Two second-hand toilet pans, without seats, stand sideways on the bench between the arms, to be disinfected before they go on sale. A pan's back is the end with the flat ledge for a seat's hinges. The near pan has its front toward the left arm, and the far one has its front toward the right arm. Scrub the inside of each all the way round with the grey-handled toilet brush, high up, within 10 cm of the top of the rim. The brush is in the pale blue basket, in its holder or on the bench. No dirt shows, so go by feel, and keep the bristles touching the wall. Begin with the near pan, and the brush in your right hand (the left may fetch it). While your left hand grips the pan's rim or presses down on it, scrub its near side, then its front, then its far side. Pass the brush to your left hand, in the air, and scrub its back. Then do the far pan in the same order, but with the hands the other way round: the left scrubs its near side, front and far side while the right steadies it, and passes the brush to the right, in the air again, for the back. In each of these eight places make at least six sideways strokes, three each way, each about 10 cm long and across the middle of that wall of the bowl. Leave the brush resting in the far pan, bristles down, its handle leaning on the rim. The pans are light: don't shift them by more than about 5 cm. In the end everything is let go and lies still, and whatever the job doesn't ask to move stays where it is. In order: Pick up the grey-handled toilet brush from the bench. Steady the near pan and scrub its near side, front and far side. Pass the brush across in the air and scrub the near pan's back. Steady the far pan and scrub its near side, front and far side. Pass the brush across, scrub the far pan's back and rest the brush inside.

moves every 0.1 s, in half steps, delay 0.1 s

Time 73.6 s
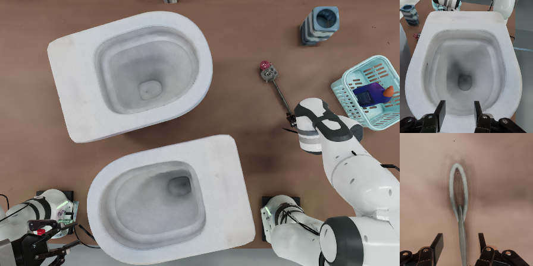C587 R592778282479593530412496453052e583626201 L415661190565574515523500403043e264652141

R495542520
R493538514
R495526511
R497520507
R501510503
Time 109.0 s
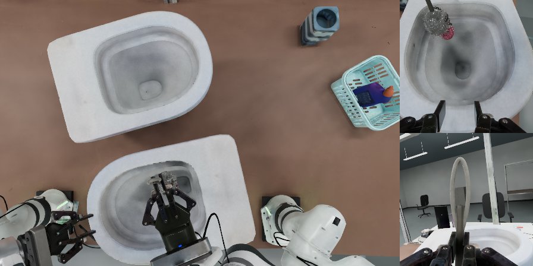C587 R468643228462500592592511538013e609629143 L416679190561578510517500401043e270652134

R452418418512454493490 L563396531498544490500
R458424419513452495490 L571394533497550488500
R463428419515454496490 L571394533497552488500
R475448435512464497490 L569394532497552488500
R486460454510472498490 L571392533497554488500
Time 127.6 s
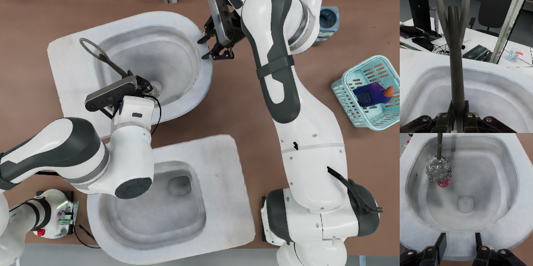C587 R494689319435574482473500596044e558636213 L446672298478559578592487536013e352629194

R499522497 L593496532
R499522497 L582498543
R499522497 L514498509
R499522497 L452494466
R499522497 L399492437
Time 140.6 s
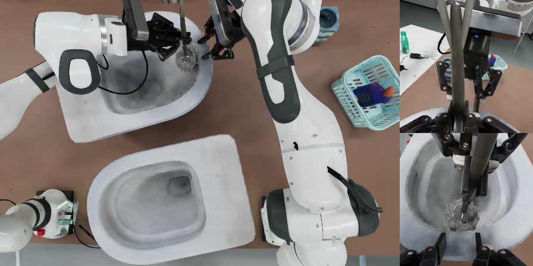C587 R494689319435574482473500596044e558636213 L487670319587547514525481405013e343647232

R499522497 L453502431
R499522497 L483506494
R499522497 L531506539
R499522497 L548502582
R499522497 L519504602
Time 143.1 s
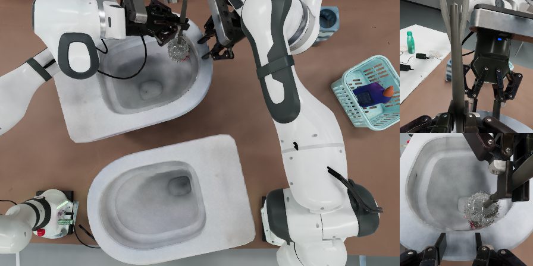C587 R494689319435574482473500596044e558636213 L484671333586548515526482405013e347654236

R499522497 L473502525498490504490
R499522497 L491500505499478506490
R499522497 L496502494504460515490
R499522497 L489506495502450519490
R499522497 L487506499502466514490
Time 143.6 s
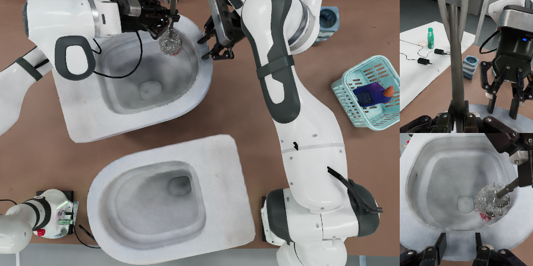C587 R494689319435574482473500596044e558636213 L477672338577555534549484414013e346650233

R499522497 L496502498502488505490
R499522497 L494506508
R499522497 L496502509
R499522497 L504496495
R499522497 L504496497
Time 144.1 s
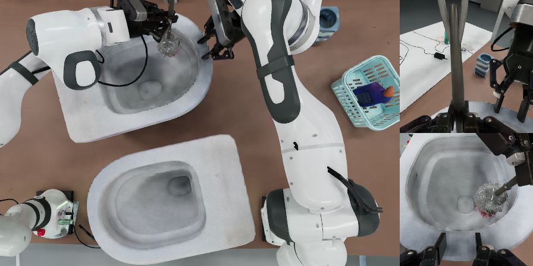C587 R494689319435574482473500596044e558636213 L477672338574556538554486417013e348646228

R499522497
R499522497
R499522497
R499522497
R499522497
R499522497
R499522497
R499522497 L491504500501478507490
R499522497 L482506500501456516490
R499522497 L481502493504444520490
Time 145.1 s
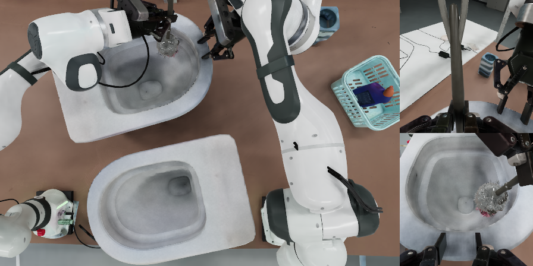C587 R494689319435574482473500596044e558636213 L475673338564559549566489426013e351644224

R499522497 L481502493503444517490
R499522497 L472506503512446512490
R499522497 L473496496519450507490
R499522497 L476486485529454500490
R499522497 L472486480535456496490
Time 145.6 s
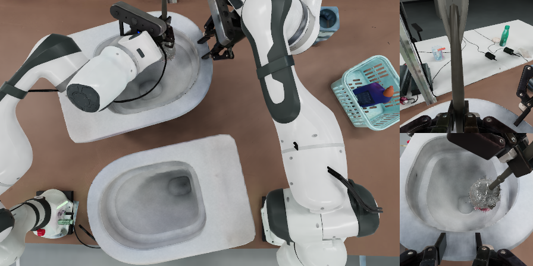C587 R494689319435574482473500596044e558636213 L469671336530556577593502463013e361640209

R499522497 L479488475540456494490
R499522497 L479490470541454493490
R499522497 L487488467541454493490
R499522497 L491494467540458494490
R499522497 L496502471537460495490
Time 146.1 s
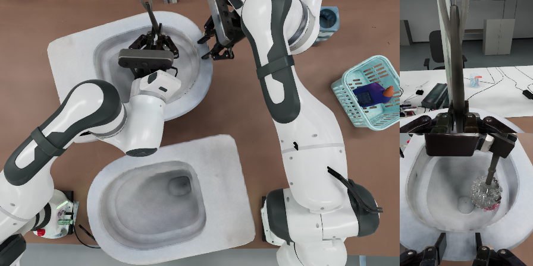C587 R494689319435574482473500596044e558636213 L465668329502527596600502498013e369640197

R499522497 L498500471538460494490
R499522497 L503502475530466497490
R499522497 L504504482523474498490
R499522497 L448498507510488498490
R499522497 L395490522
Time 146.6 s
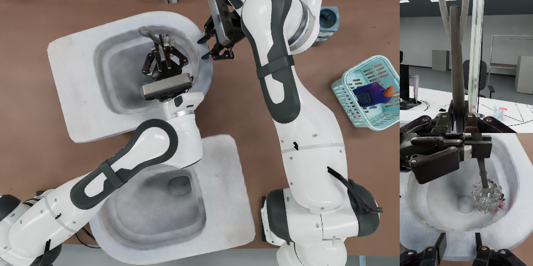C587 R494689319435574482473500596044e558636213 L463669323473500596596494527013e379648191

R499522497 L369494507
R499522497 L381500482
R499522497 L411508463
R499522497 L423506466
R499522497 L490498502
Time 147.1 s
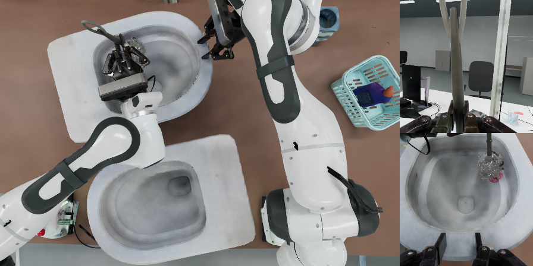C587 R494689319435574482473500596044e558636213 L436667322474501596596494527013e366635188

R499522497 L551498528
R499522497 L607502541
R499522497 L614510535
R499522497 L600500527
R499522497 L583494526
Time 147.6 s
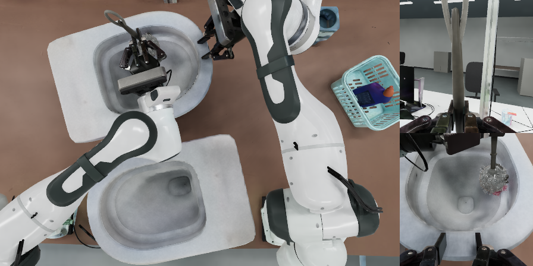C587 R494689319435574482473500596044e558636213 L452668327474501597596494526013e374642191

R499522497 L507500510
R499522497 L442504497
R499522497 L391504482
R499522497 L388500474
R499522497 L405504471
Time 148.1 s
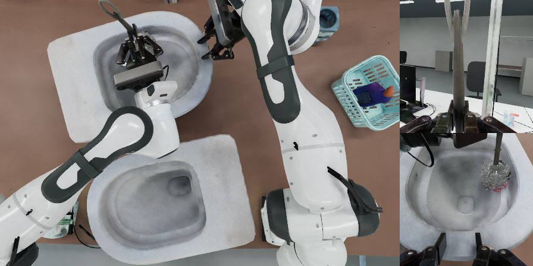C587 R494689319435574482473500596044e558636213 L444666328473502596596494527013e372641192

R499522497 L421506472
R499522497 L492502498
R499522497 L553502525
R499522497 L607502541
R499522497 L613506537
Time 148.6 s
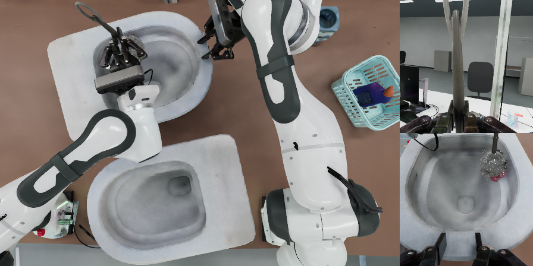C587 R494689319435574482473500596044e558636213 L440666328474501597596494526013e366636190

R499522497 L597500528
R499522497 L581498525
R499522497 L507502510
R499522497 L442504497
R499522497 L390504484
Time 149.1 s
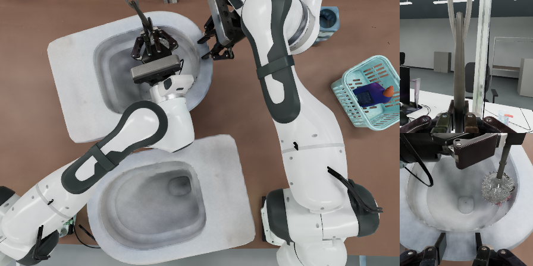C587 R494689319435574482473500596044e558636213 L452667333473501596596494527013e377647196

R499522497 L388502476
R499522497 L406506469e431436463
R499522497 L421508470e438452471
R499522497 L495502497
R499522497 L552502526
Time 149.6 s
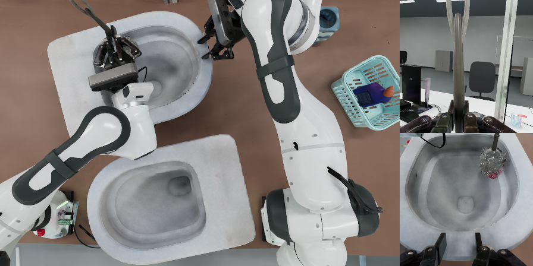C587 R494689319435574482473500596044e558636213 L431666328474502597596494526013e366636191

R499522497 L606502543
R499522497 L615508538
R499522497 L599500529
R499522497 L581498525
R499522497 L505502509
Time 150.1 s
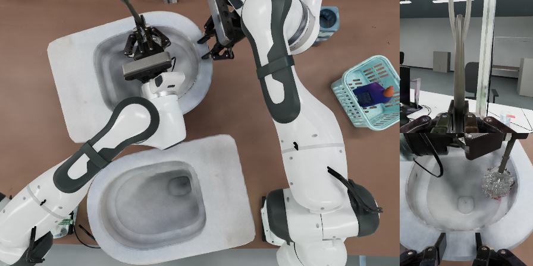C587 R494689319435574482473500596044e558636213 L456666336474501597596494526013e377646196

R499522497 L442504497
R499522497 L390506484
R499522497 L388504476
R499522497 L406508469
R499522497 L423506471
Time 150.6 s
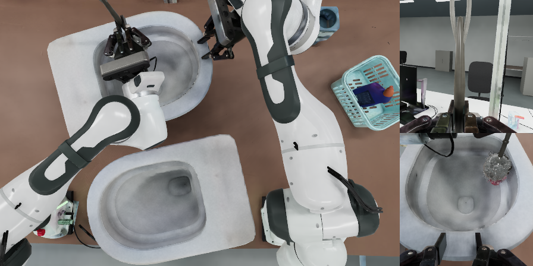C587 R494689319435574482473500596044e558636213 L435667333474502596596494526013e370639193

R499522497 L492502498
R499522497 L552502526
R499522497 L607504541
R499522497 L615510538
R499522497 L597502528
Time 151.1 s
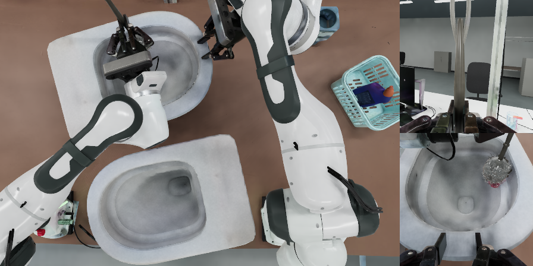C587 R494689319435574482473500596044e558636213 L444667336474501597596494526013e372641194

R499522497 L581498525
R499522497 L507502510
R499522497 L442504497
R499522497 L390506484
R499522497 L387504473
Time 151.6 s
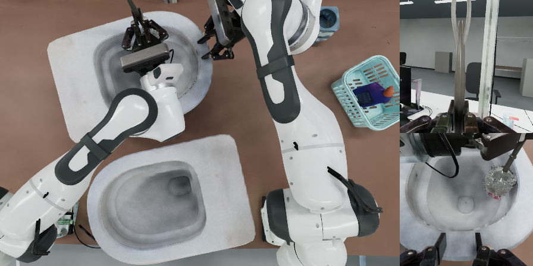C587 R494689319435574482473500596044e558636213 L444667339473501596596494527013e375647198

R499522497 L406508469e424428473
R499522497 L421508470e431444483
R499522497 L431502472
R499522497 L433506473
R499522497 L463504480
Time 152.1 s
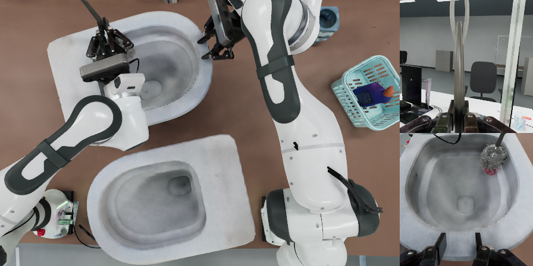C587 R494689319435574482473500596044e558636213 L425667333474502596596494526013e360632192

R499522497 L489502490
R499522497 L506500501
R499522497 L504502500
R499522497
R499522497
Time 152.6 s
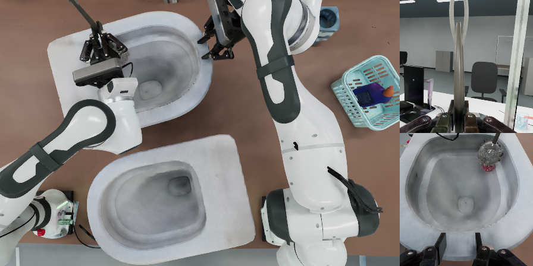C587 R494689319435574482473500596044e558636213 L422668332474501597596494526013e356629191

R499522497
R499522497
R499522497
R499522497
R499522497
R499522497
R499522497
R499500497 L516484494500502500490
R499478497 L533470487499504502490
R493432492499502502500 L561446473501518503490
R490394489500504504500 L575438467502528505490
R480380477499506506500 L584430458506544507490
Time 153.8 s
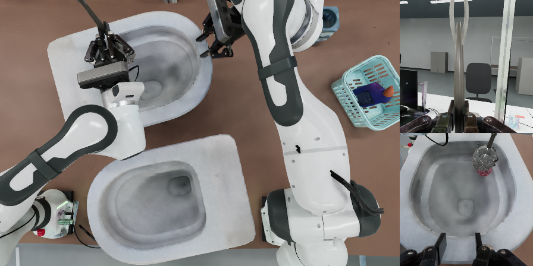C587 R493676318433573483474499597044e559635212 L434658327485500599599496515013e354628190

R470386470499506506500 L584430453507550510490
R460390468501508507500 L579438444511556510490
R462388467501508507500 L573438439516554508490
R463384465500508509500 L565448436520552505490
R462388467498508508500 L559452435520548505490
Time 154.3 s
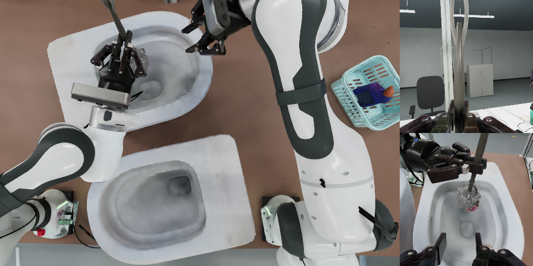C587 R484646310428568488481498598044e562631207 L455641312531489595595505470013e341623188

R462388467498508508500 L542466447516538503490
R462386467501508507500 L528474460512528503490
R460394468501508507500 L511492481505514503490
R459404470499508506500 L503500493
R453444478500506504500
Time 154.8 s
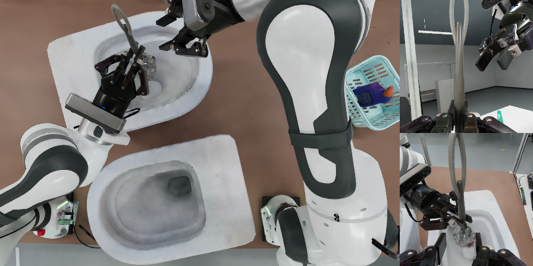C587 R473618301422563493488497599044e562630206 L462635304549482585587511452013e336622187

R449478487501504503500
R445518494
R446534497
R456536499
R463528498
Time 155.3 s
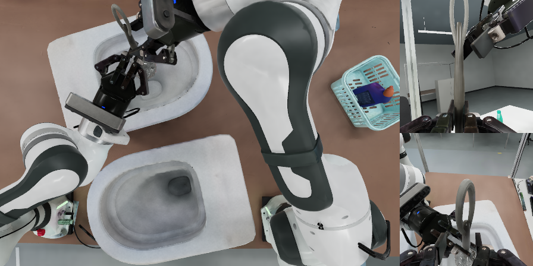C587 R461619299422562494490497599044e559631205 L462636304550482585587511452013e336622187

R477518498
R481514498
R492506498
hold
hold
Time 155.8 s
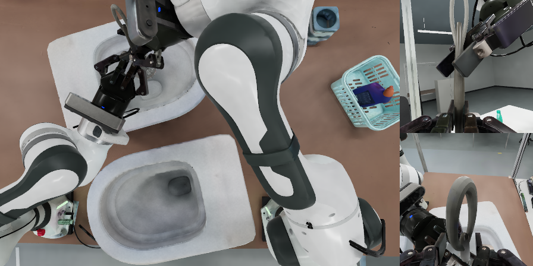C587 R456623299422562494490497599044e557631204 L462636304550482585587511452013e336622187

hold
hold
hold
hold
hold
hold
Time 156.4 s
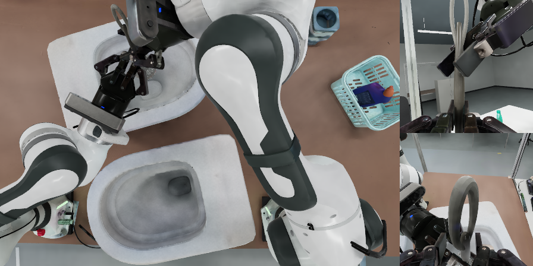C587 R456623299422562495490496599044e557631204 L462636304550482585587511452013e336622187

R500500504499500502460
R499500511499500502460
R499500511500500500460
R498500508500498500469
R499498502500498500480
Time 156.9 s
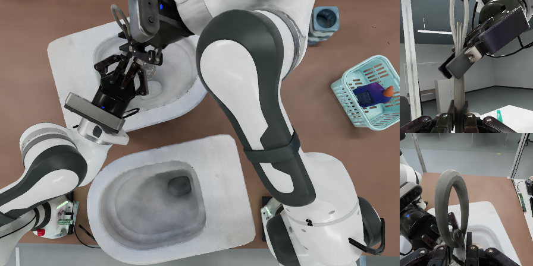C587 R456624300421562495490496599017e557631205 L462636304550482585587511452013e336622187

R501498503500500500486
R501498503500500500486
R501498503500500500486
L500500500500500500530
L500500500500500500530
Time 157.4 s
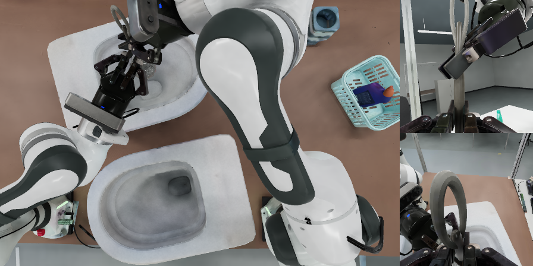C587 R456623300421562494490496599014e557632206 L462636304550482585587511452013e336622187

L500500500500500500530
L500500500500500500522
L500500500500500500514
L500500500500500500505
hold
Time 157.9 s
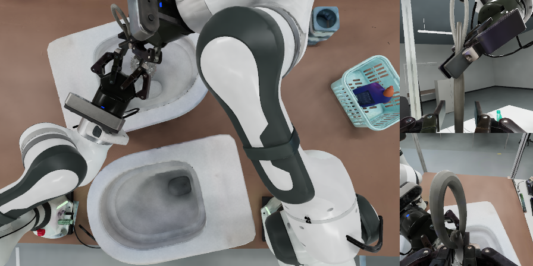C587 R456623301421562494490496599014e557632206 L462636304550482585587511451043e335622187

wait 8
L491504482
L481508465
L460512435
L448514418
R489516495503498504490 L437514404
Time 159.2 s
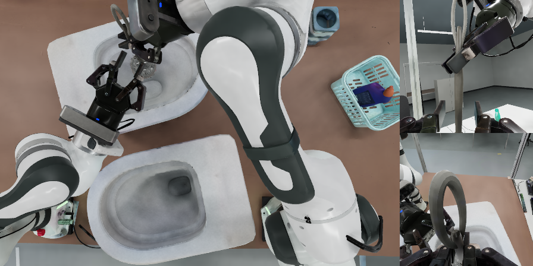C587 R456623301421561494490496599014e557631204 L456638293551482584586511451043e323621186

R481532489506496505490 L432510404
R470564479513492510490 L429504405498498499500
R470580470518488513490 L429500407
R484594455516484518490 L429496407
R498594442512482521490 L429498407497498501500
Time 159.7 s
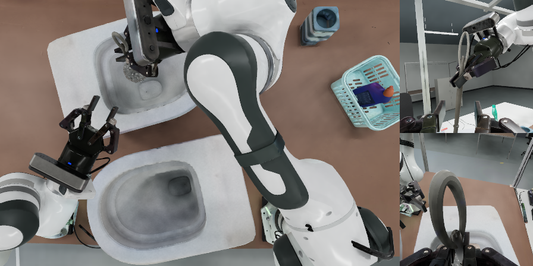C587 R449639295417555493482484597014e562626196 L439638268551483584586510450043e296624182

R515584434509482519490 L431498412
R518574433508484517490 L432498418e416538463
R505554443505490513490 L447500438e440532468
R494540455503494508490 L462502454
R488522470 L482500481
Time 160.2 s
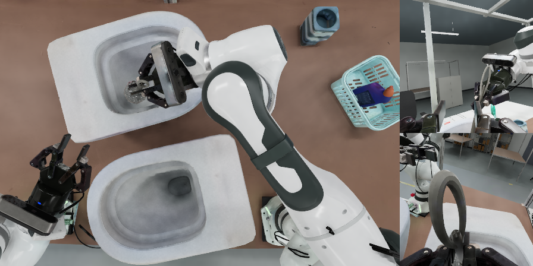C587 R452655281412544485473477594014e570622188 L425638250550483585586510450043e277631177

R487510481 L494500495
R455500521
R420492553
R416496591
R445500603
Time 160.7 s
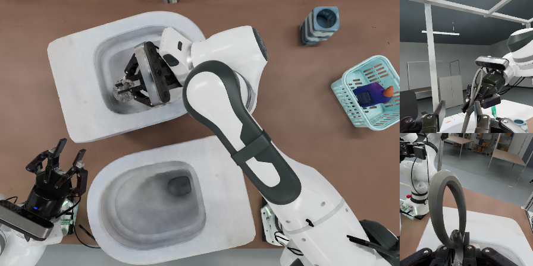C587 R440656286411544485473476593014e564625192 L424638248550484585587510451043e275633176

R479492592
R482490576
R487496500
R500498438
R520492386
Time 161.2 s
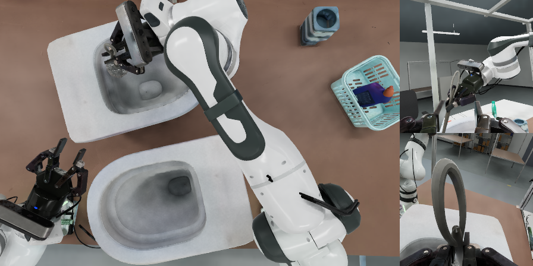C587 R434656300411544484472477593014e552634206 L424638249550484585587510451043e275633176

R528496383
R531510406
R529510423
R496504489
R464502545
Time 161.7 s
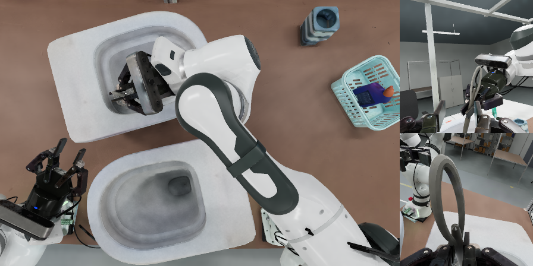C587 R440654277411543485472476593014e565624190 L424638249550484585587510451043e275633176

R446506596
R454504604
R473492591
R476492575
R489498504
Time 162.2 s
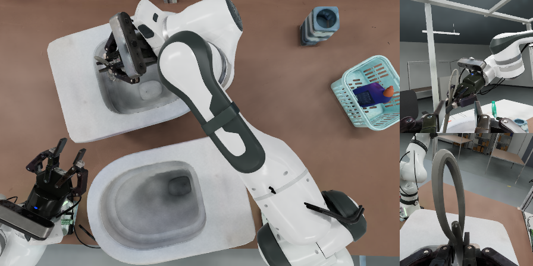C587 R430655301411544485472476593014e553632202 L424638249550484585587510451043e275633176

R503496437
R518492385
R526498382
R530510408
R530510426
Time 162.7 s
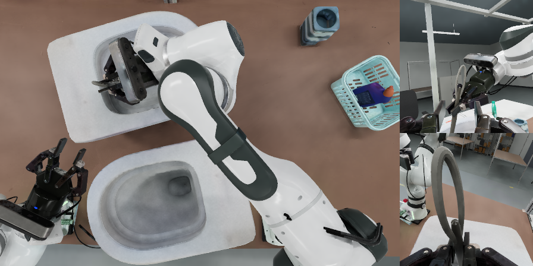C587 R433654280411543484472477593014e558627195 L424638249550484585587510451043e275633176

R496504489
R464504545
R444508595
R453506606
R473492591
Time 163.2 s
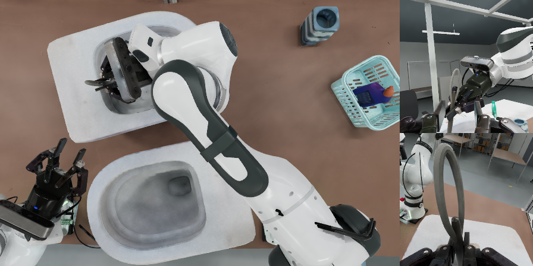C587 R427655291411544485473476593014e555629198 L424638249550484585587510451043e275633176

R476492575
R488496501
R503498437
R520496386
R526500382
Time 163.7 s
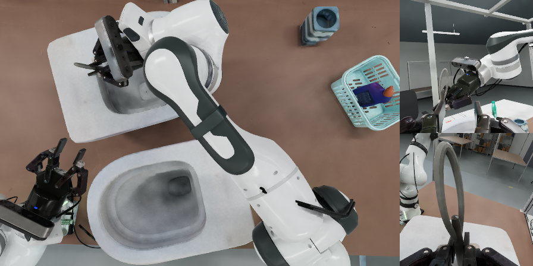C587 R425653288411543484472477593014e552633202 L424638249550484585587510451043e275633176

R530510408
R528508425
R497504492
R465504547
R446510596
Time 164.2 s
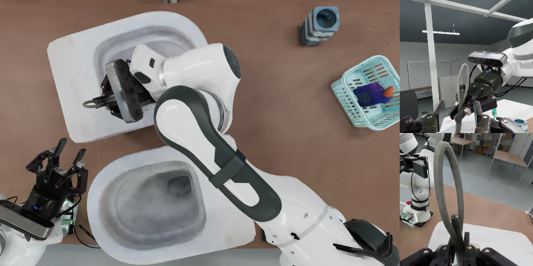C587 R427654278411544485473476593014e559627193 L424638249550484585587510451043e275633176

R454506604
R471492590
R476492575
R488498501
R500498438
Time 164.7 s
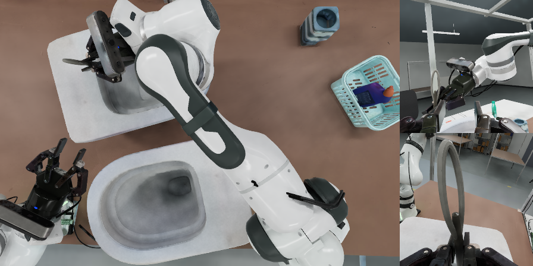C587 R419655298411544484472477593014e549636205 L424638249550484585587510451043e275633176

R518496387
R526502382
R532512407
R531510424
R497506492
